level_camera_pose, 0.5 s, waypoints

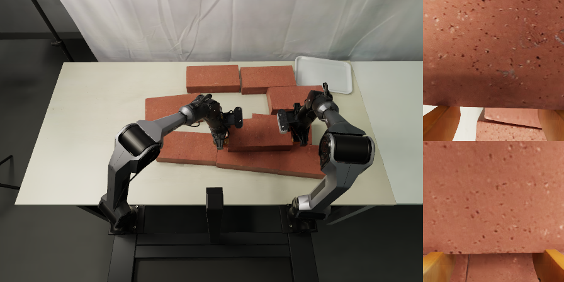R 299 863 478, -8 100 6, -3 -6 100, 71. L 42 869 472, 28 96 7, 1 7 -100, 70. Camera 952, -1 89 46, 100 1 0
R575716370492600506497494600071 L510717368528596507501507400070

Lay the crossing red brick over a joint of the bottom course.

R571710370491599506497493600071 L514710368531595508501508400070
